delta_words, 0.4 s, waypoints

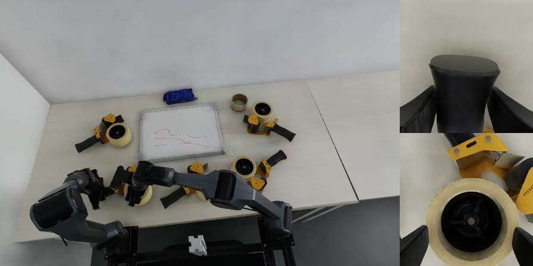R -265 888 263, -34 94 7, 22 1 97, 82. L -437 970 263, 0 100 -1, -27 1 96, 47. Camera 1001, -2 87 50, 100 2 0

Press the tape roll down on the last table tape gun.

R up 1 tipaway 0 open 1 L right 0 close 44
